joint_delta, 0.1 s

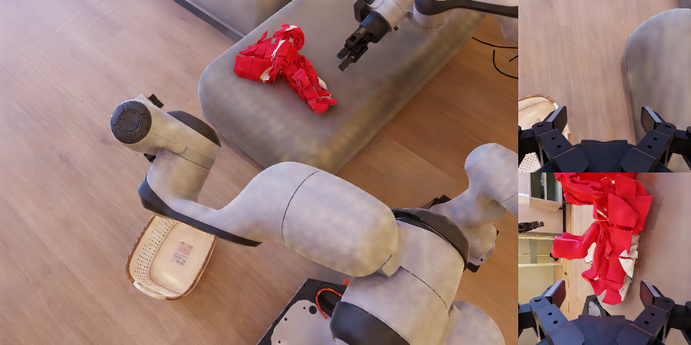R joints 81 -62 -89 -117 -3 119 -47, 557 -303 449, 17 85 -50, 0 -51 -86, 85. L joints -7 17 10 -96 -26 127 -23, 712 205 470, 28 -30 -91, -17 -95 26, 85. Camera 284 387 1200, 27 -31 -91, -76 -65 0

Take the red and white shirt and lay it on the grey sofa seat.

R481507521536506437511500 L500500500500500500500501
